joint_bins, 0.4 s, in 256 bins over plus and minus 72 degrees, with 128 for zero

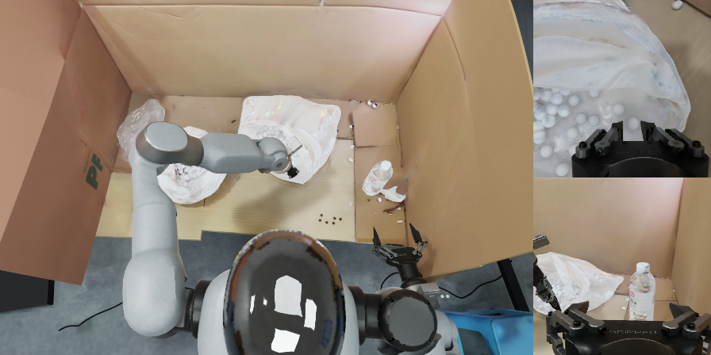R joints -149 68 60 135 33 15 -12, 256 -322 244, 95 15 -28, 15 -99 0, 102. L joints -14 -74 95 -79 -107 30 -14, 508 -56 20, 23 -30 -93, -79 -62 0, 24. Camera -22 17 1274, 37 2 -93, 4 -100 0

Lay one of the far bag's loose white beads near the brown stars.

128 128 128 128 128 128 128 255 127 127 131 129 126 126 130 11
